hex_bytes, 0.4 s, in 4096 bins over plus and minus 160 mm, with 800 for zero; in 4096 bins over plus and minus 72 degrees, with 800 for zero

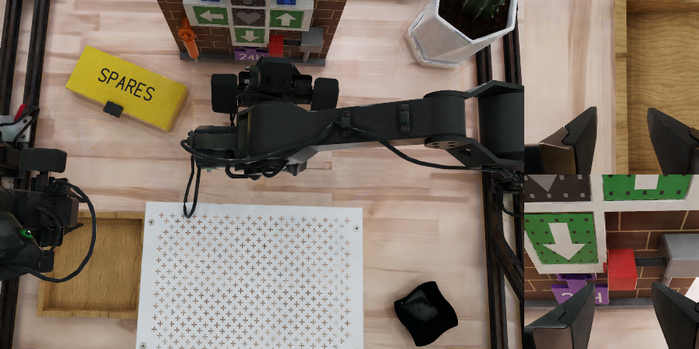R 21 612 266, 4 45 89, 100 0 -5, 37. L -309 675 30, 33 95 0, -3 1 -100, 32. Camera 742, 0 99 14, 100 0 0

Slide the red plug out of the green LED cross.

7FA8078F68018057F78B1800800800800800800980
